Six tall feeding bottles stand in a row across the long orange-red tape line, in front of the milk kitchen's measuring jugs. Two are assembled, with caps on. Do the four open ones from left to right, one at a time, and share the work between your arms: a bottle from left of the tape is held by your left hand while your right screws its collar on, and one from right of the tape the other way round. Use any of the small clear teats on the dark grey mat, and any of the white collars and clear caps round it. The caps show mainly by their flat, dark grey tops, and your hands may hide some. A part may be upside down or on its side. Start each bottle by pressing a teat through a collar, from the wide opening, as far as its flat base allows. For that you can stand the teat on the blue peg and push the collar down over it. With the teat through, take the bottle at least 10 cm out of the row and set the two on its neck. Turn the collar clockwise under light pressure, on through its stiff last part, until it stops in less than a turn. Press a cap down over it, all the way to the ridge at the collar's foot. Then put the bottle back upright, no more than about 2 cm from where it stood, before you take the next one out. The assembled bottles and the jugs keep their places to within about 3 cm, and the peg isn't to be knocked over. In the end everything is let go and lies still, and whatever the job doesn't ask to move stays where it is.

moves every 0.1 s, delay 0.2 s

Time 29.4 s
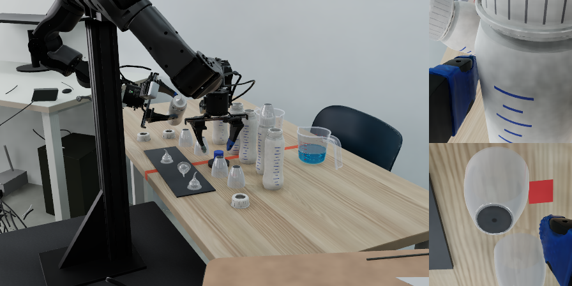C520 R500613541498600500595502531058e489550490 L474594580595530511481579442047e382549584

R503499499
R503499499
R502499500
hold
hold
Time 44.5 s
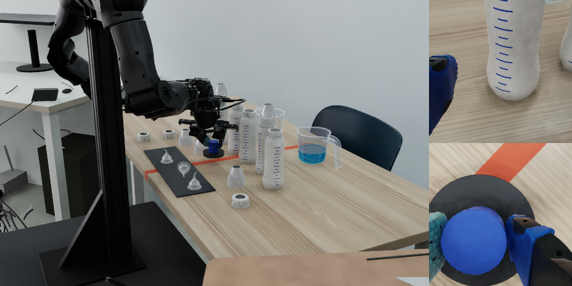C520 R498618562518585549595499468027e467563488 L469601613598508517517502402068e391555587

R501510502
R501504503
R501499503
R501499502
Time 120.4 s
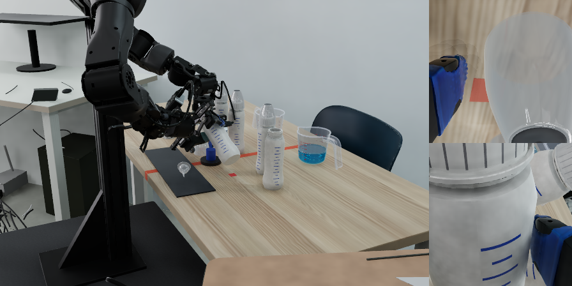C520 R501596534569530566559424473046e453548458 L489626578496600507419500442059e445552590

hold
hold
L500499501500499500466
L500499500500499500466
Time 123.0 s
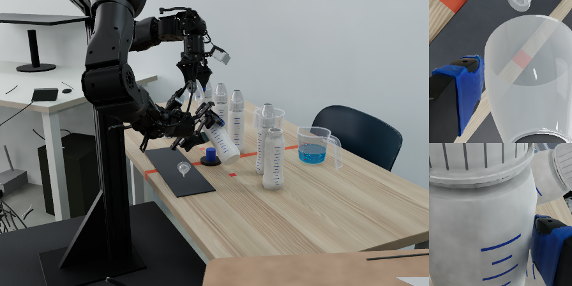C520 R501596534569530566559424473046e453548458 L486573558513579440478443421042e431548605

L494509481484484504490
L499525482490492502490
L506528480495496502490e497522473
L510525477498499502490e507521469
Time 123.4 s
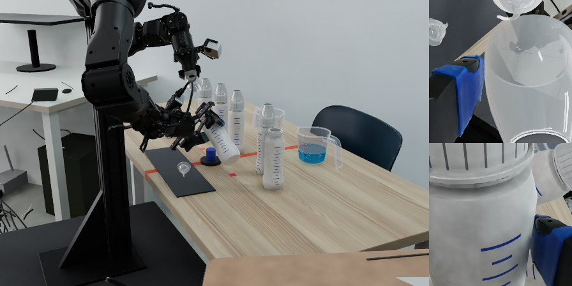C520 R501596534569530566559424473046e453548458 L487576552526567431495429430042e424553601

L509513478497500501490
L506507484
L504503492
L502502497
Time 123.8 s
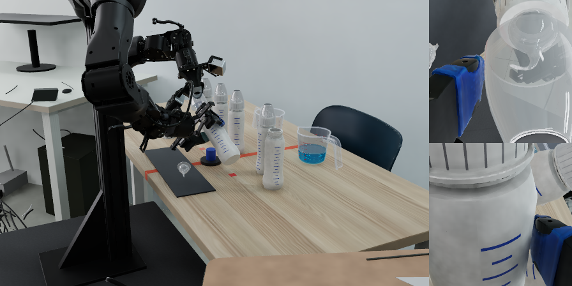C520 R501596534569530566559424473046e453548458 L490582546525566429497428431042e425558595

hold
hold
hold
hold
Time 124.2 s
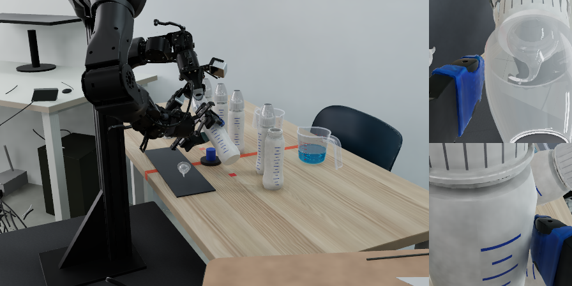C520 R501596534569530566559424473046e453548458 L490582545525566429497427431042e426558594

L501500498
L501501497500501500490
L502503495
L503505493499501500490
L503504492e503505489
L503504493e503505488
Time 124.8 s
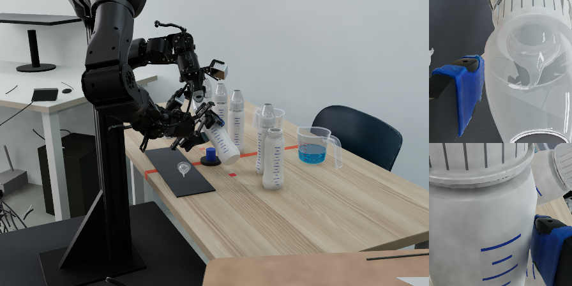C520 R501596534569530566559424473046e453548458 L490584544524566428497427432042e426559593

L501503493
L500503495
L499502497
L499501498
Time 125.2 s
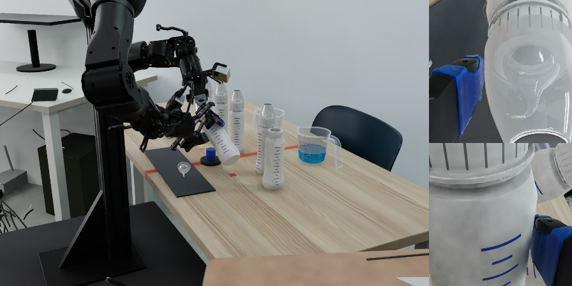C520 R501596534569531566560424474046e453548458 L492585542525566429496427431042e427560590

hold
hold
L500500499500499499490
L500501499499497497490
L501503497498494494490
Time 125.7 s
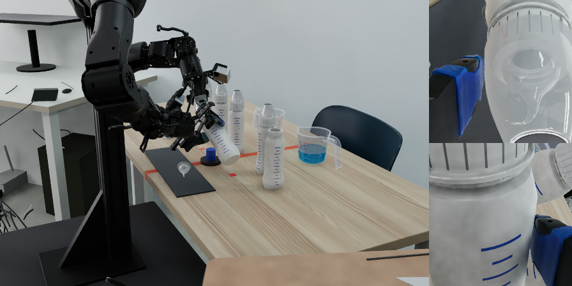C520 R501596534569531566559424474046e453548458 L492585541526565429496427432042e426560589

L502505495498492492490
L502507493499493494490
R498499502 L503508491499496497490e493506486
R498498503 L504505492e499505488
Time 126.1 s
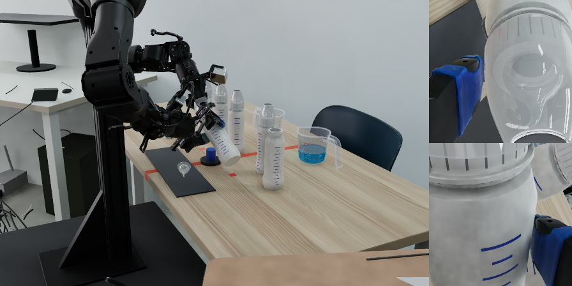C520 R502596533570531565559424473046e453548458 L493587540537562431495427432042e423562587

R497497504 L504504493
R498497504 L502502496
R497496505 L502501497
R497496505502498499490 L501501498
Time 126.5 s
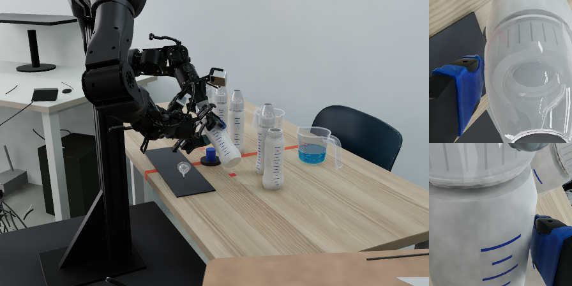C520 R502597532570532564559424474046e453548458 L494588538539561431495426433042e422563585

R497495505502498499490 L501500498
R497496506502498499490 L501500498
R497496506502498499490 L501500498
R497495506502498499490 L501500498
R497496506502498499490 L501500498
R497496506502498499490 L499498501
R497496506502498499490 L497495504
R497496505502498499490 L497497504500499500514
R498497503e494502501 L499500502500499500513
Re495501501 L500500501500499500509
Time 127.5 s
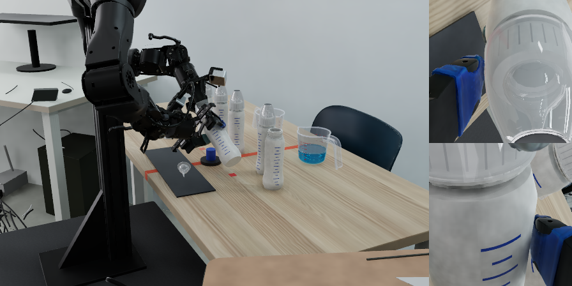C520 R501595535568529567559423474046e452548458 L494587539539561431495426433049e421563585

R504506493498504502490
R502506494498502501490
R501503497
R501502498 L498497504
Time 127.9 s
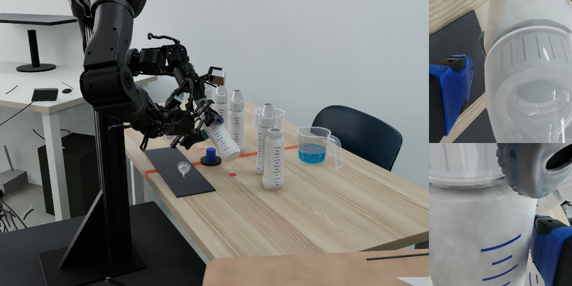C520 R501594535568529567559424473046e452548459 L494587539539561431495426433054e421563585

R501501498 L495493508
L488485519
Re491502502 L482478529
Re489502503 L479474536
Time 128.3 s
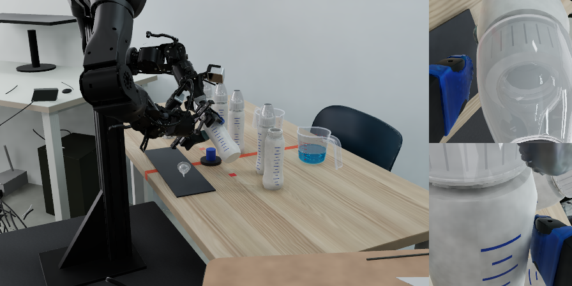C520 R501595535568529567559423473046e451548459 L491582543540559430494425434054e418561589

L478473538
R502502505505502502490 L484481530e488493512
R504505509509504504490 L490488520e493497505
R512508520521509509490 L495494507
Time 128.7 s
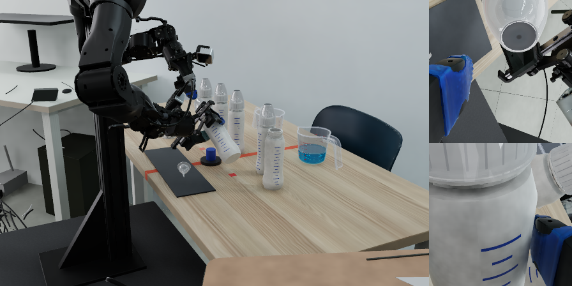C520 R501596535569529567560425471046e449551461 L484573555540560431495426433054e413559594

R517511530531513513490 L498498502
R520503536535516515490e482530553
R520494537536517516490e482525555
R524485536536517515490
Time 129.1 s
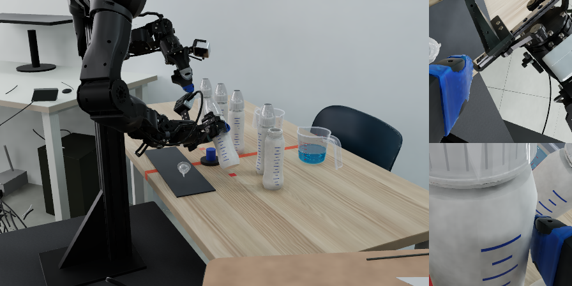C520 R506601544575519564564453439046e446558473 L483572556540560431495426433054e412558594

R525482535533515513490
R528491531523510508490
R530503526513506504490
R529513518506503502490e529504529
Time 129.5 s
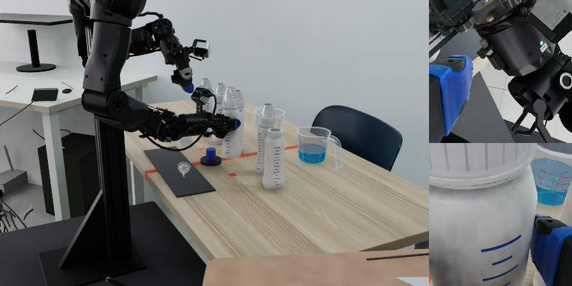C520 R516597559584508553553497415046e447565492 L483572556540560431495426433054e412558595

R525516515503501500490e531501525
R515515512
R508513508
R502508505
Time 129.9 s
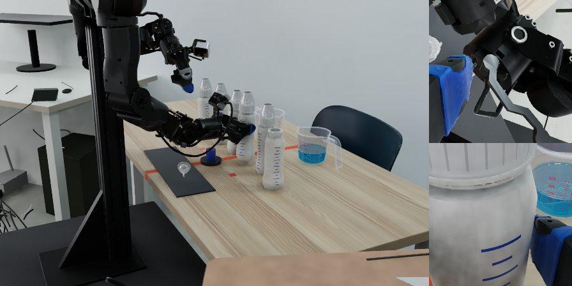C520 R525603562586508551551498414046e454566500 L483572556540560431495426433054e411558595

R501503503
hold
hold
hold
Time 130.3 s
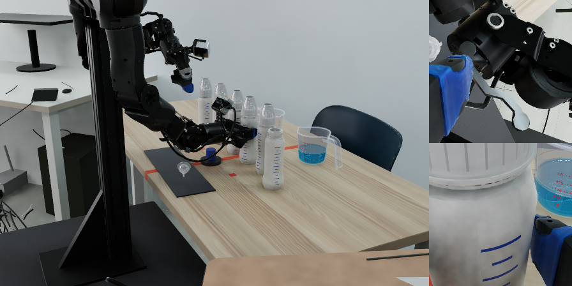C520 R525604564585506552552498415046e457565504 L483572556540560431495426433054e411558595

hold
R498500501
hold
Re503500497
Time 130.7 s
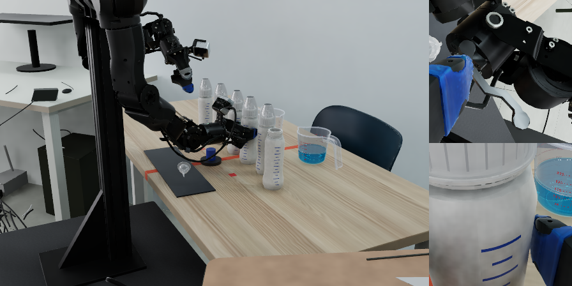C520 R526605564585507552552500414046e457565504 L483572556540560431495426433054e411558595

Re503500497
R499500502
hold
hold
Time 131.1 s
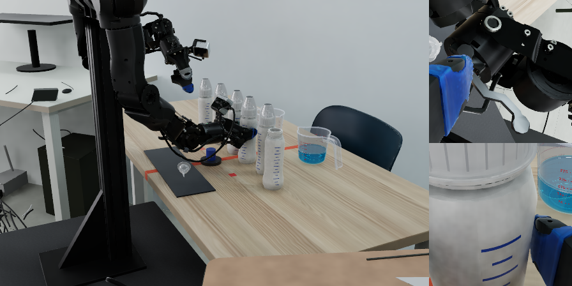C520 R525605565585507551551501414046e457565504 L483572556540560431495426433054e411558595

hold
hold
hold
hold
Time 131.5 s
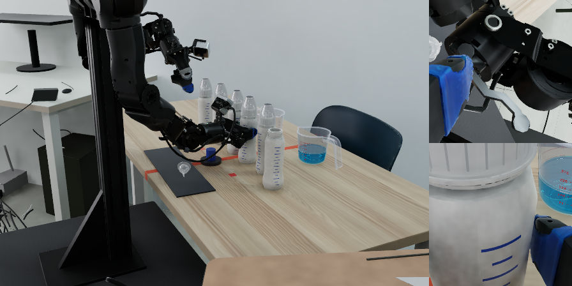C520 R525605565585507552552501414046e457565504 L483572556540560431495426433054e411558595

R500500500500500500517
R500501499500500500517
R500500500500500500512
hold
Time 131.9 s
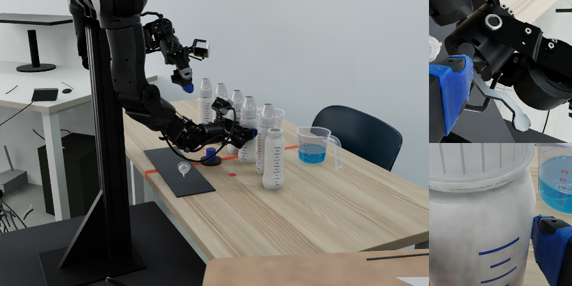C520 R525605564585507552552501414060e457565504 L483572556540560431495426433054e411558595

hold
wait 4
R497500498
R495500497
R489500493
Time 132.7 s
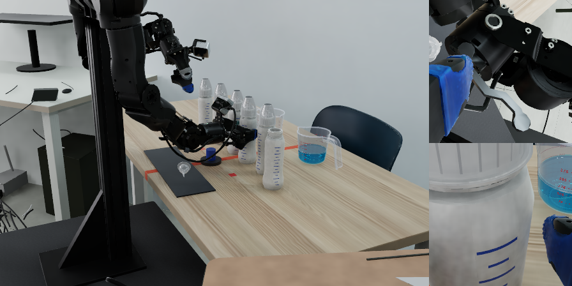C520 R525605564585507552552501414061e457565503 L483572556540560431495426433054e411558595

R484501490
R473501484
R465500479
R459502475499497501500e478496464
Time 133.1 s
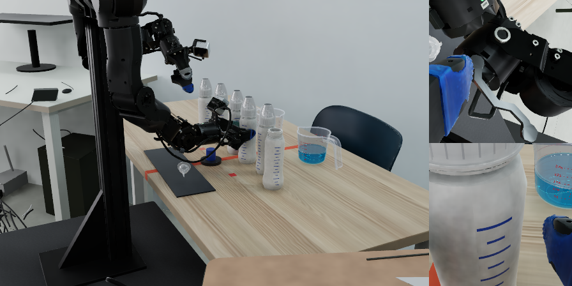C520 R520603561586506551551501414061e453565498 L483572556540560431495426433054e411558595

R457503473498495502500e481493461
R458507471495483502487
R458510469493473504487
R464514465489465504492
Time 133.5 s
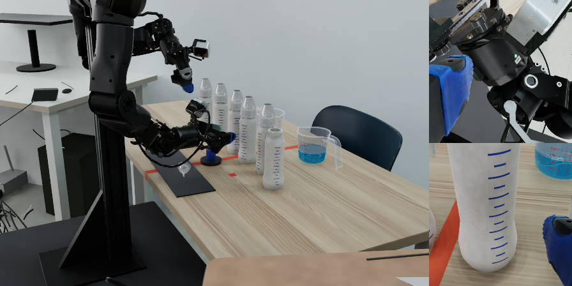C520 R504604552579509560560501420056e448563483 L483572556540560431495426433054e411558595

R466516466488461504500
R468517464488458503500
R468516463488457503500
R478518468489465502500
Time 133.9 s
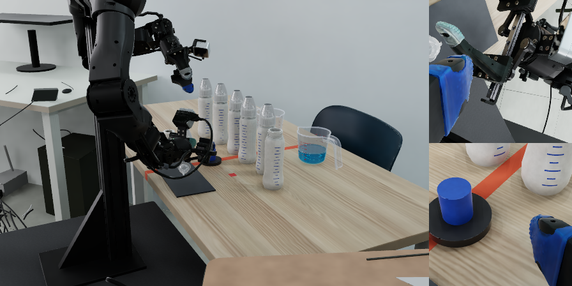C520 R486610539528524593596498471049e456554466 L483572556540560431495426433054e411558595

R484519474492473502500
R492516486496484501500
R497513494498493500500
R499507499
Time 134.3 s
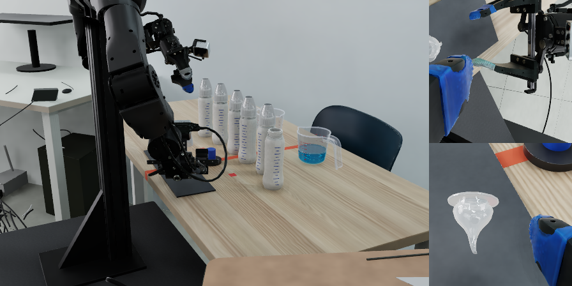C520 R480617529496534594600499504049e464551463 L483572556540560431495426433054e411558595

R498502502
R499500502
R499500502
R498500502
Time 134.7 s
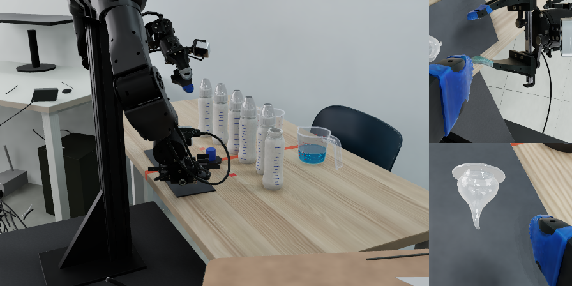C520 R480618529496534594600499505049e465551464 L483572556540560431495426433054e411558595

R498499502
hold
hold
R499503503
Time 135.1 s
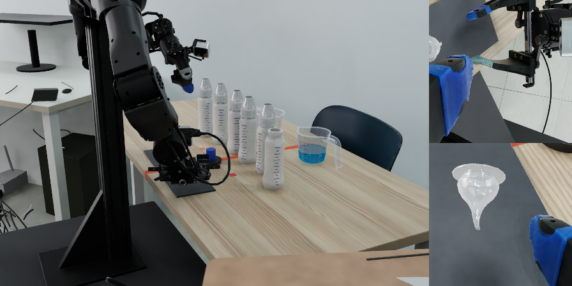C520 R480618529495534594600499506049e465552465 L483572556540560431495426433054e411558595

R498506506
R498511513500501500500
R498514518
R498513522500502500500
R499511522
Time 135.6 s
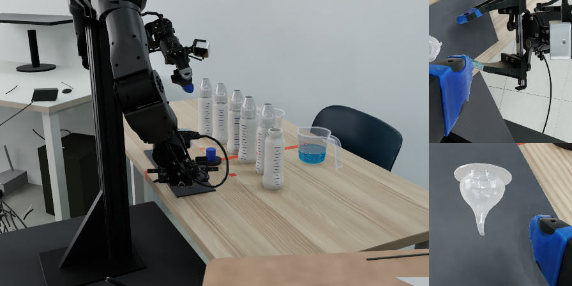C520 R478622534496534594600500505049e464555469 L483572556540560431495426433054e411558595

R500506516
R501504511
R501502504
R501501501
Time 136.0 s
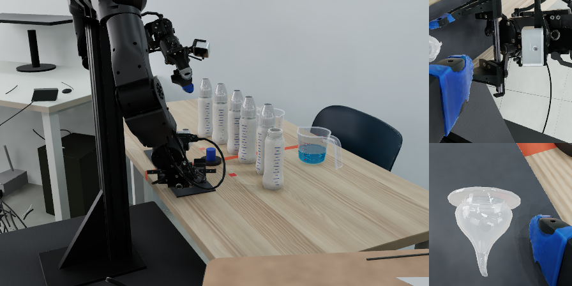C520 R478625540496533594600500504049e464558473 L483572556540560431495426433054e411558595

hold
hold
hold
R501501500500500500469
R501501500500500500469
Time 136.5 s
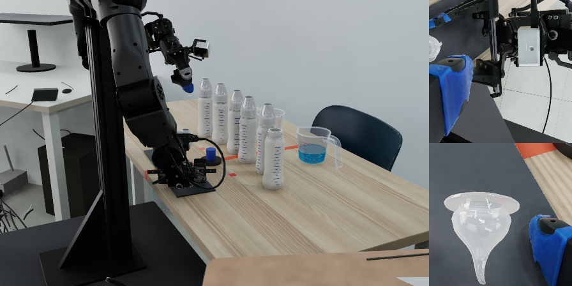C520 R478625540497534594600500504049e464558474 L483572556540560431495426433054e411558595

R500500500500500500482
hold
hold
hold
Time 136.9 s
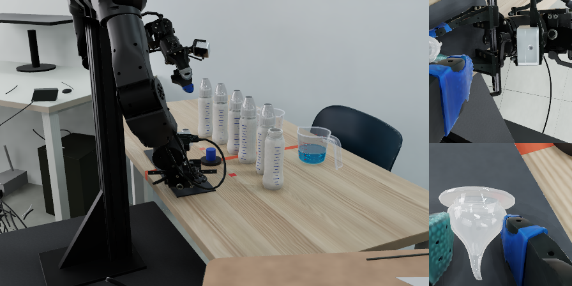C520 R478625540497534594600500503021e464558473 L483572556540560431495426433054e411558595

R500500500500500500506
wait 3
R500495500
R500489500
R501481496495503503500
R503477491489506506500
R503481487482510511500
R504490485476513515500
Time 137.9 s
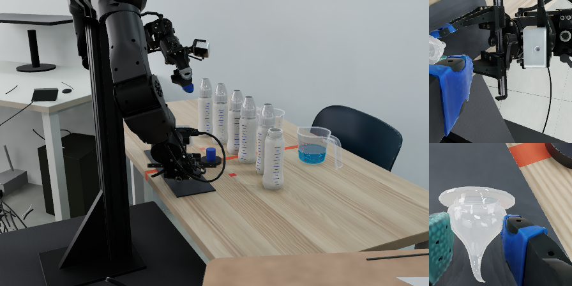C520 R479620540499542591600504499021e463554467 L483572556540560431495426433054e411558595

R503494483471516519500
R505495482467518520500
R506494484469517519500
R507495487471517518500
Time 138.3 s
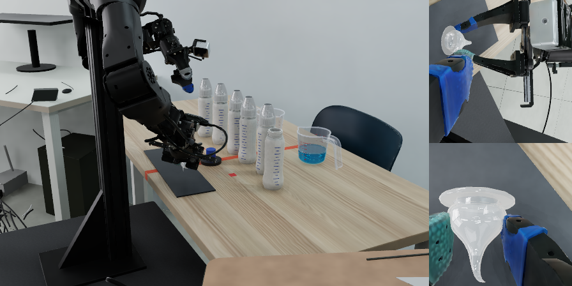C520 R480619530500581559590526464021e463549461 L483572556540560431495426433054e411558595

R510495488470518517500
R510494491469519519500
R510494492470519519500
R511495493471518517500
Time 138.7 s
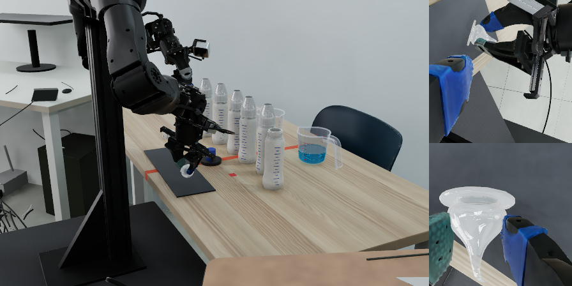C520 R481618523487597521572524434021e467551466 L483572556540560431495426433054e411558595

R509499492472517517500
R509502492473516516500
R508510495481511511500
R511515494487505504500
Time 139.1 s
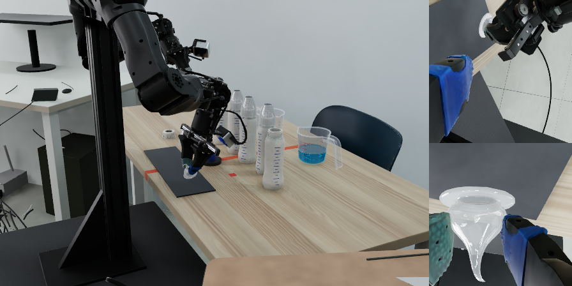C520 R483618518460591486545506411021e477555479 L483572556540560431495426433054e411558595

R504516499495503502500e509499515
R499516501e507498510
R503510499
R502505500
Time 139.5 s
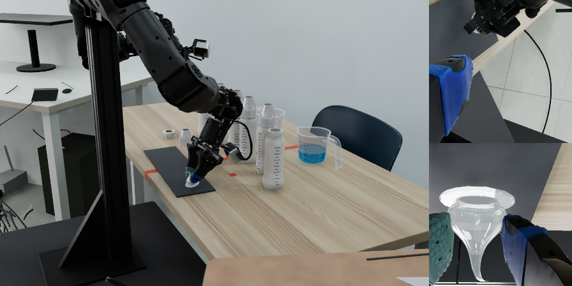C520 R484624517457588480542500409021e483554485 L483572556540560431495426433054e411558595

R502503502
R502503502
R502502502
R502502502
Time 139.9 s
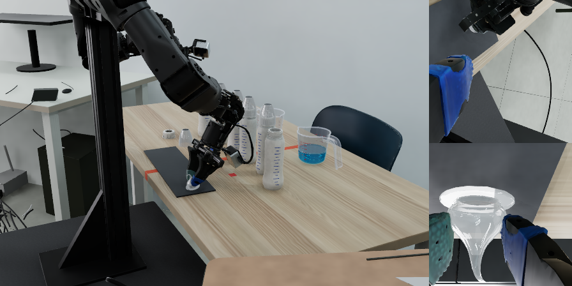C520 R484624517456587480541500409021e484553486 L483572556540560431495426433054e411558595

R502502502
R501502501
R501502501
R501502501
R501501501
R501501501
R501502501500500499527 L498505508503501501500
R501502501500500499527 L495510516507503501500
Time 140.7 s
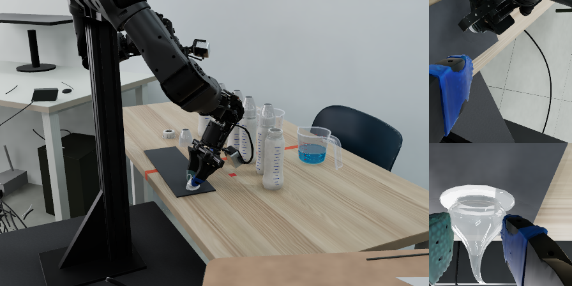C520 R484624517456588480541500409021e484553486 L483572556540560431495426433054e411558595

R498499500500500501516 L488523536515505500500
R499499499 L483533552521506500500
R501495500e508493499 L480539561524505502500
R503492501e510491499 L478539560524506503500
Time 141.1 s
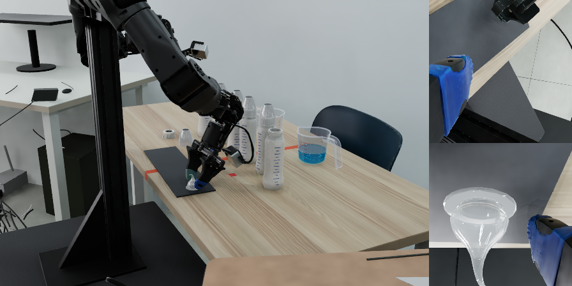C520 R484625517457588481542500409047e485553486 L478581570535573442487442420054e408553600

R514482501 L478538560524506503500e485477519
R517474505500499497500 L478537560524506502500e486478516
R514475505505497491500 L476538561524506502500
R510479503510495486500 L477537559523506502500
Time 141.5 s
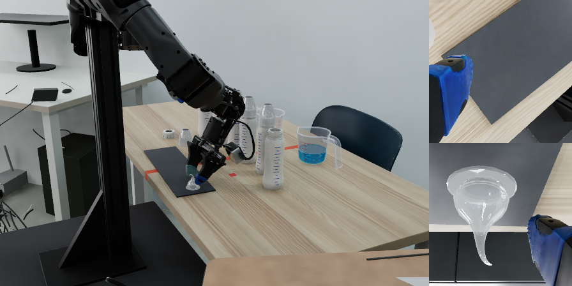C520 R487618519459589481543500410047e487550482 L471596594530589467479472406054e402547605

R503485497516491477500 L477539551520506503500
R497490494521489469500 L480538545518505502500
R489491491521488469500 L487529526511503502500
R487492489520488471500 L493519509504501502500
